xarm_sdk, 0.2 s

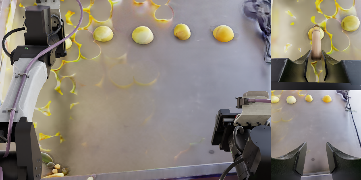R 412 -228 149, 98 1 -22, 1 -100 0, 48. L 697 208 79, 85 0 -53, 0 -100 0, 23. Camera -1 1 852, 57 -2 -82, -1 -100 2
right.set_servo_cartesian([411.6, -228.0, 148.7, -179.4, -77.4, -0.1])
right.set_gripper_position(467)
left.set_servo_cartesian([696.9, 207.9, 79.1, 179.8, -57.8, 0.1])
left.set_gripper_position(225)

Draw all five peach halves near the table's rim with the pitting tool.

right.set_servo_cartesian([411.5, -228.1, 148.8, -179.4, -77.5, -0.1])
right.set_gripper_position(463)
left.set_servo_cartesian([687.0, 210.2, 83.4, 179.7, -54.7, 0.2])
left.set_gripper_position(0)
